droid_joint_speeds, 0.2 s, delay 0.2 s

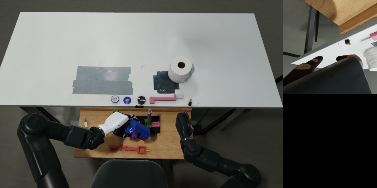R joints -42 -53 56 -34 -95 -15 57, 435 -256 117, 51 -47 -72, 69 73 2, 24, tips -17 91 193, -10 132 186, -19 101 133, -40 110 125, -61 122 120. L joints -93 47 -115 -35 -50 22 50, 374 16 175, -26 -85 -46, 90 -39 21, 68, tips 62 73 159, 54 172 156, 50 112 118, 72 114 107, 94 120 97. Camera 77 -37 1145, 44 2 -90, 5 -100 0

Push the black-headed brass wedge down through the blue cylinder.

[-0.03, -0.03, 0.06, 0.00, -0.01, 0.06, 0.00, 0.69, 0.000, 0.000, 0.000, 0.000, 0.000, 0.000, 0.000, 0.000, 0.000, 0.000, 0.000, 0.000, 0.000, 0.000, 0.000, -0.53, -0.22, -0.43, 0.50, 0.18, -0.23, -0.64, 0.52, 0.000, 0.000, 0.000, 0.000, 0.000, 0.000, 0.000, 0.000, 0.000, 0.000, 0.000, 0.000, 0.000, 0.000, 0.000]
